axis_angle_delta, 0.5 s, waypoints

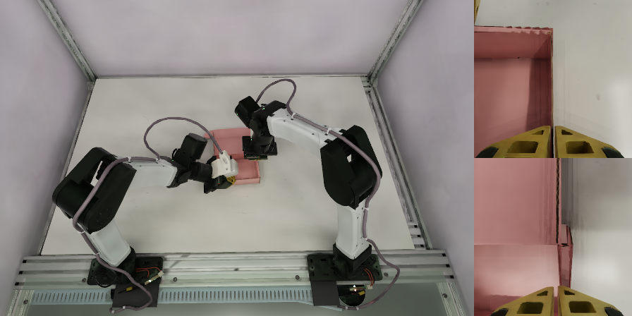R 332 -72 60, 9 7 -99, 5 -100 -7, 0. L 261 6 41, 4 -80 -60, -100 -7 1, 1. Camera -112 -5 852, 49 -1 -87, -2 -100 0

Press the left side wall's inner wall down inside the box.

right position: -0.5 -0.5 -1.2; rotation: -0.90 0.41 -0.16 3.8
left position: 0.0 0.0 0.0; rotation: -0.61 -0.38 0.69 0.1; gripper: 0.0
